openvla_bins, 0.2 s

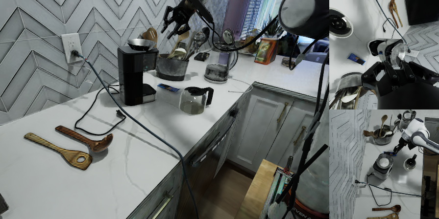R 7 -335 810, -65 70 29, -72 -47 -51, 35. Camera 468, 6 -85 -53

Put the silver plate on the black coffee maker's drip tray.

126 126 131 129 129 130 104
